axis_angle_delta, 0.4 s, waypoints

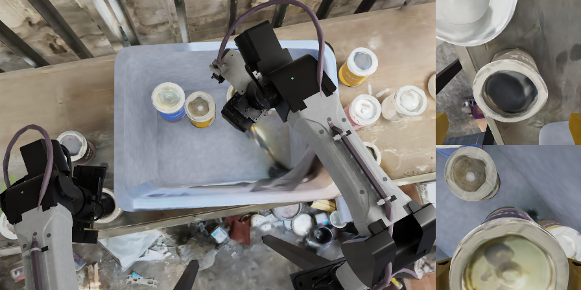R 420 -110 179, 26 16 -95, 56 -83 2, 72. L 312 255 110, -3 2 -100, 94 -35 -3, 93. Camera 219 11 885, 18 -5 -98, -29 -96 0

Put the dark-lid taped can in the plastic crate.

right position: 1.5 0.1 -1.9; rotation: -0.05 -0.08 -1.00 5.8; gripper: 6.7
left position: -0.6 -0.3 -4.0; rotation: -0.86 -0.11 0.49 1.1; gripper: 9.4
